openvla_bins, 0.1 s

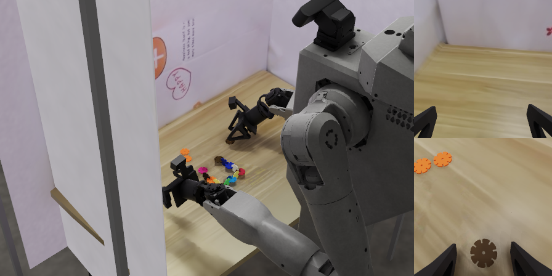R 85 -18 2328, -73 51 46, 10 -59 80, 54. L -123 133 2004, -72 -16 68, 65 -50 58, 89. Camera 1542, 0 -76 -65

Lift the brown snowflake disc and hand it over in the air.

128 131 130 128 128 128 154 128 128 128 128 128 128 253
